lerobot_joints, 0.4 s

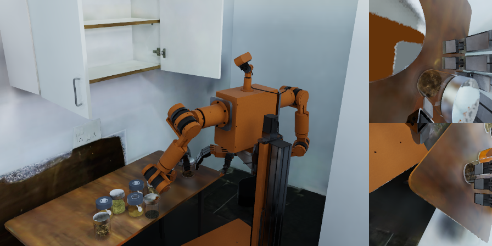R joints 90 -81 -115 -67 140 44 -138, 332 -69 38, -14 10 -98, -99 -5 14, 114, tips -129 -30 147, -226 -162 111, -205 -196 107, -176 -221 96. L joints 64 68 -15 -68 -29 -37 -7, 447 99 67, -13 -8 -99, 97 -21 -11, 54, tips -129 54 135, -170 139 122, -118 142 128, -91 163 116. Torso joints 631. Base. Head 28 33. Camera -1214 1282 1128, 77 -54 -34, -58 -82 0
{"right_j1.pos": 89.9, "right_j2.pos": -81.1, "right_j3.pos": -115.3, "right_j4.pos": -66.8, "right_j5.pos": 140.2, "right_j6.pos": 43.8, "right_j7.pos": -137.9, "right_grip.pos": 100, "right_thumb_x.pos": -129.0, "right_thumb_y.pos": -30.0, "right_thumb_z.pos": 147.4, "right_index_x.pos": -226.3, "right_index_y.pos": -162.3, "right_index_z.pos": 111.1, "right_middle_x.pos": -205.5, "right_middle_y.pos": -196.0, "right_middle_z.pos": 106.6, "right_ring_x.pos": -175.8, "right_ring_y.pos": -220.8, "right_ring_z.pos": 95.6, "left_j1.pos": 63.6, "left_j2.pos": 67.5, "left_j3.pos": -15.0, "left_j4.pos": -67.6, "left_j5.pos": -29.1, "left_j6.pos": -36.8, "left_j7.pos": -7.3, "left_grip.pos": 44, "left_thumb_x.pos": -129.5, "left_thumb_y.pos": 53.5, "left_thumb_z.pos": 134.5, "left_index_x.pos": -170.4, "left_index_y.pos": 139.0, "left_index_z.pos": 122.5, "left_middle_x.pos": -118.1, "left_middle_y.pos": 141.5, "left_middle_z.pos": 127.7, "left_ring_x.pos": -90.7, "left_ring_y.pos": 163.1, "left_ring_z.pos": 116.2, "t1.pos": 631.1, "forward.pos": 0.0, "left.pos": 0.0, "turn_left.pos": 0.0, "pan.pos": 27.9, "tilt.pos": 32.9}

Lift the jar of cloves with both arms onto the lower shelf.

{"right_j1.pos": 90.3, "right_j2.pos": -81.5, "right_j3.pos": -115.4, "right_j4.pos": -66.3, "right_j5.pos": 140.1, "right_j6.pos": 43.7, "right_j7.pos": -137.9, "right_grip.pos": 100, "right_thumb_x.pos": -129.0, "right_thumb_y.pos": -29.9, "right_thumb_z.pos": 147.4, "right_index_x.pos": -226.3, "right_index_y.pos": -162.3, "right_index_z.pos": 111.1, "right_middle_x.pos": -204.9, "right_middle_y.pos": -195.6, "right_middle_z.pos": 107.1, "right_ring_x.pos": -175.3, "right_ring_y.pos": -220.4, "right_ring_z.pos": 96.2, "left_j1.pos": 63.6, "left_j2.pos": 67.5, "left_j3.pos": -15.0, "left_j4.pos": -67.6, "left_j5.pos": -29.1, "left_j6.pos": -36.8, "left_j7.pos": -7.3, "left_grip.pos": 43, "left_thumb_x.pos": -129.5, "left_thumb_y.pos": 53.5, "left_thumb_z.pos": 134.5, "left_index_x.pos": -170.5, "left_index_y.pos": 139.0, "left_index_z.pos": 122.5, "left_middle_x.pos": -118.9, "left_middle_y.pos": 142.2, "left_middle_z.pos": 127.6, "left_ring_x.pos": -90.7, "left_ring_y.pos": 163.1, "left_ring_z.pos": 116.2, "t1.pos": 631.1, "forward.pos": -0.1, "left.pos": 0.0, "turn_left.pos": 0.0, "pan.pos": 27.8, "tilt.pos": 32.9}
